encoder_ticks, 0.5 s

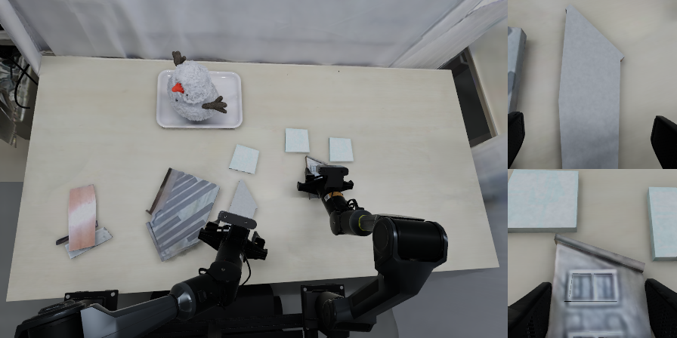R joints -5 116 -27 -7 -43 0, 375 -316 21, 74 2 -67, 3 -100 1, 63. L joints -76 107 -62 41 39 -87, 194 -55 105, 47 -16 -87, -31 -95 0, 93. Camera 154 -1 871, 25 -13 -96, -1 -99 13
1991,3372,1739,1971,1559,2051,63,1180,3271,1338,2514,2492,1061,93

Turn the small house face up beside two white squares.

1991,3365,1736,1970,1574,2053,83,1192,3319,1341,2559,2451,1014,94
